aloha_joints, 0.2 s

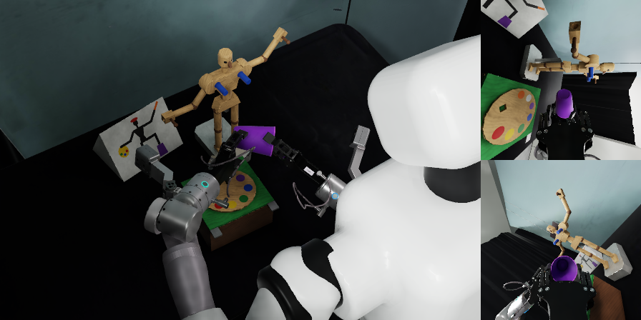R joints 12 28 -63 -89 102 -44 30, 426 6 173, 83 47 31, 46 -24 -85, 63. L joints -1 23 6 -112 -126 43 37, 428 79 188, 56 -77 -30, 17 -25 95, 64. Camera -246 435 1118, 55 -29 -79, -46 -89 1
[-0.020, 0.409, 0.101, -1.952, -2.198, 0.756, 0.640, 0.88, 0.206, 0.486, -1.103, -1.546, 1.776, -0.766, 0.529, 0.86]

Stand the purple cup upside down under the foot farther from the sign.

[-0.020, 0.409, 0.101, -1.952, -2.198, 0.756, 0.640, 0.89, 0.192, 0.426, -1.087, -1.497, 1.795, -0.774, 0.574, 0.72]
